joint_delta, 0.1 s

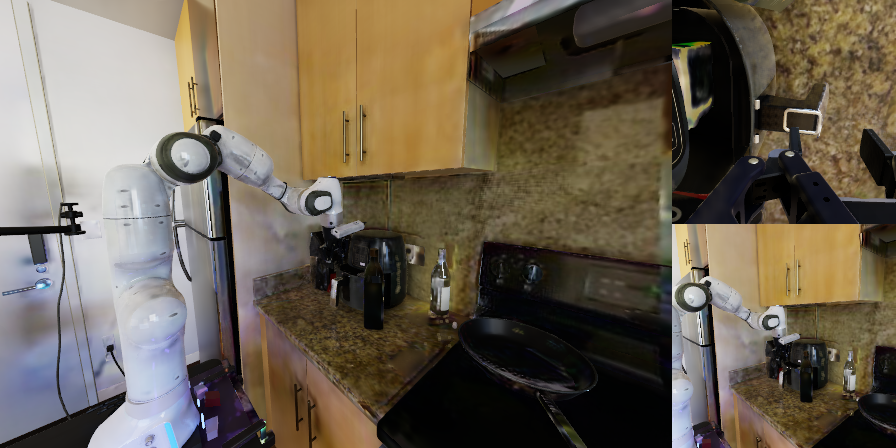R joints 8 1 -2 -118 3 126 -90, 584 70 233, 13 3 -99, -99 -3 -13, 49. Camera 32 -641 528, 61 78 -15, 79 -62 -2

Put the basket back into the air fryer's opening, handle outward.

done
